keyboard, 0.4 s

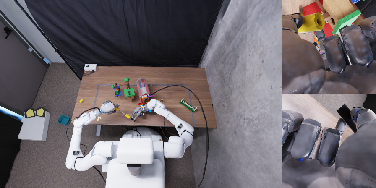R -97 1361 421, -39 40 -83, 27 -81 -52, 14, tips -53 -151 231, -51 -173 231, -28 -145 135, -6 -146 132, 13 -153 122. L -246 1259 500, 25 89 38, 50 -45 74, 23, tips -68 151 216, -69 183 218, -37 152 123, -16 154 122, 3 162 113. Camera 1455, -2 89 46, 100 2 0

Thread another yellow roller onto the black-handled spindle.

R> x14 L> z16 thumb -4 -7 2 index -3 6 1
